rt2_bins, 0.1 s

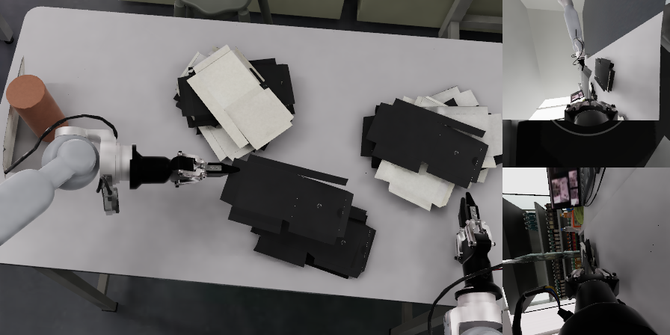R 544 -411 51, 99 10 -13, -13 4 -99, 23. L 521 27 115, 21 -96 -19, 4 20 -98, 0. Camera 141 -54 1117, 36 5 -93, 14 -99 0

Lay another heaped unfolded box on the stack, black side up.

0 128 128 128 128 128 128 184 128 128 126 130 128 127 255
